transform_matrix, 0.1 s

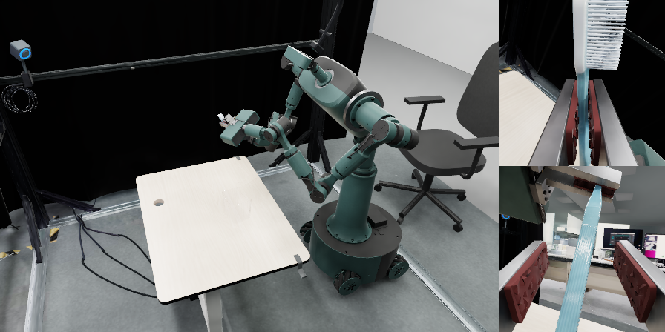R 422 -74 338, 86 36 35, 35 -93 8, 40. L 478 -70 406, 35 -91 -21, -79 -41 46, 4. Camera 848 1237 1120, -29 -77 -56, -94 35 0
right matrix: -0.358 0.353 0.864 0.422 -0.057 -0.932 0.357 -0.074 0.932 0.079 0.354 0.338; gripper: 0.040
left matrix: 0.509 -0.786 0.352 0.478 -0.004 -0.411 -0.912 -0.070 0.861 0.463 -0.212 0.406; gripper: 0.004

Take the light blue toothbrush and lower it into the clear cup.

right matrix: -0.358 0.353 0.865 0.413 -0.056 -0.932 0.357 -0.078 0.932 0.080 0.353 0.345
left gripper: 0.000
